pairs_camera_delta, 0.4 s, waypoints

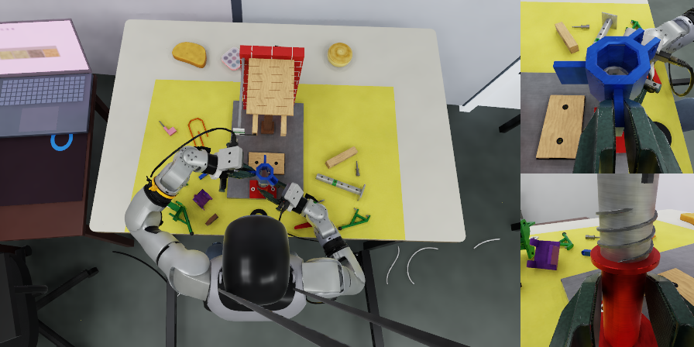R 10 33 990, -87 -47 13, 49 -83 25, 28. L -23 -2 879, 86 18 48, -3 95 -30, 6. Camera 1024, 1 -30 -96

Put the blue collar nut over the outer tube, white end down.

R: position x=+0 y=+0 z=+0 grip=-28 | L: position x=+0 y=+6 z=+20 rotation rx=+0.0 ry=-0.2 rz=+0.0 grip=-6
